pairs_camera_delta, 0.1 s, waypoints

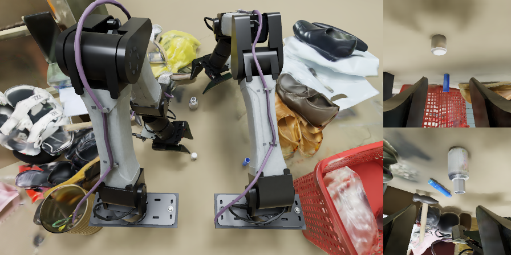R 31 -165 810, -33 52 79, 61 76 -25, 72. L -15 59 733, 33 49 81, 20 -87 45, 50. Camera 743, -1 -49 -87

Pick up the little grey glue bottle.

R: position x=-8 y=+16 z=+9 rotation rx=-3.1 ry=-1.4 rz=+0.9 grip=-1 | L: position x=+5 y=+13 z=+5 rotation rx=-2.0 ry=+0.9 rz=-0.6 grip=-1
